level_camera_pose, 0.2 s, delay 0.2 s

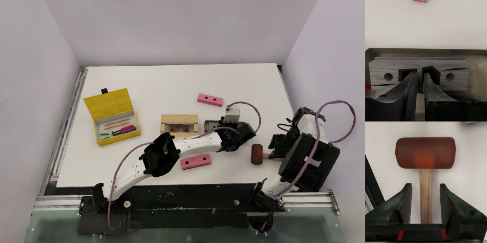R 382 877 380, -2 100 -9, 20 9 98, 45. L 186 890 511, 1 47 88, 100 4 -3, 12. Camera 944, 0 85 52, 100 0 0
R596719345498600491520509598045 L547723378501547588600504497012

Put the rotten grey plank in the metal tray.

R596719345498600491520509598046 L549723376505547588600500495000
